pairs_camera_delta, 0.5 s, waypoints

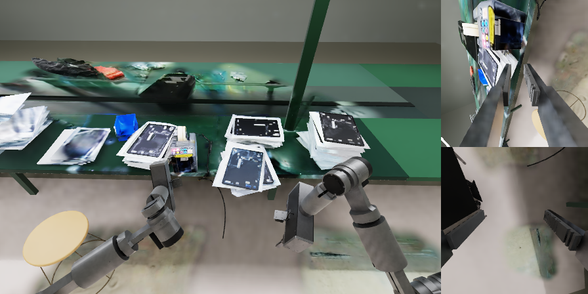R 190 269 663, -15 63 76, 30 -70 65, 75. L -191 117 774, -13 -6 99, 15 99 8, 16. Base. Camera 754, 0 -75 -66

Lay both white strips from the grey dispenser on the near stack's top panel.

R: position x=-60 y=+22 z=-36 rotation rx=-6.5 ry=-8.6 rz=-15.4 grip=-1 | L: position x=+24 y=-23 z=+32 rotation rx=-0.3 ry=-0.7 rz=+3.0 grip=-1 | base forward=+0 left=+0 turn_left=+0.0
